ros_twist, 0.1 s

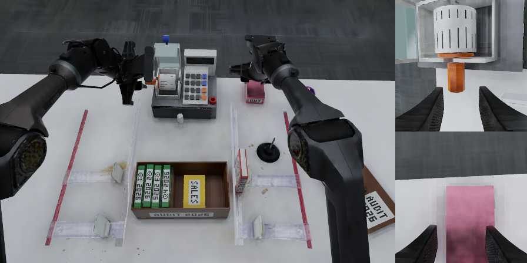R 598 -213 68, 41 -3 -91, -8 -100 0, 43. L 548 112 123, 47 -28 -84, -87 3 -50, 32. Camera 13 -38 692, 54 0 -84, 0 -100 0

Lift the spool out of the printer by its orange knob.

right_twist: {linear: {x: -0.017, y: -0.013, z: -0.021}, angular: {x: 0.00, y: 0.00, z: 0.00}}
right_gripper: {position: 0.074}
left_twist: {linear: {x: 0.000, y: 0.000, z: 0.000}, angular: {x: 0.00, y: 0.00, z: 0.00}}
left_gripper: {position: 0.032}
